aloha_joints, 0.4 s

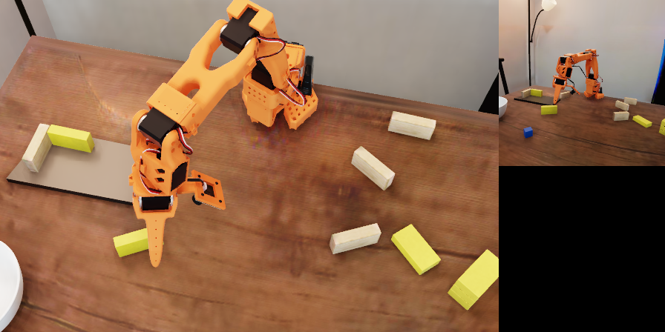R joints 25 16 -3 63 50, 237 -110 57, 19 -11 -98, -92 -37 -14, 66. Camera 529 74 700, -52 -11 -84, -21 98 0
[0.437, 0.287, -0.060, 1.108, 0.881, 0.58]

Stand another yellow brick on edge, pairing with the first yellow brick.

[0.443, 0.258, -0.008, 1.068, 1.047, 0.58]
